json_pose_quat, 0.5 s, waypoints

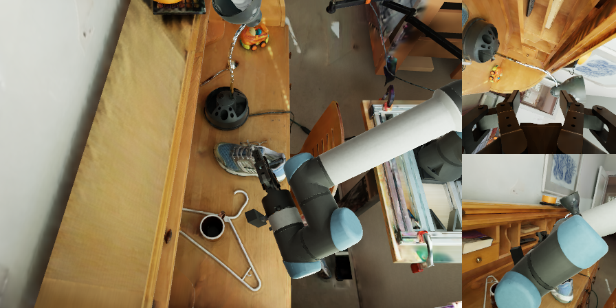R 634 149 279, 36 -93 -3, 35 11 93, 52. Camera 690 519 1049, 3 -44 -90, -100 -7 1
{"arm": {"position": [0.634, 0.149, 0.279], "rotation": [0.697, 0.668, 0.260, -0.001], "gripper": 0.052}}

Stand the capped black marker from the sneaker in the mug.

{"arm": {"position": [0.604, 0.152, 0.245], "rotation": [0.629, 0.727, 0.266, -0.068]}}
